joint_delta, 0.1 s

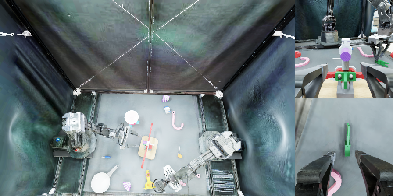R joints 33 14 23 -1 47 7, -216 -147 33, -5 8 -100, 88 47 0, 33. L joints 13 11 62 26 -75 -6, 2 57 137, -21 -98 -2, -98 21 0, 54. Camera -219 16 1240, 44 -1 -90, 1 -100 1

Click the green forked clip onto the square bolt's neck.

R496519504500486501499 L499495504500500501501
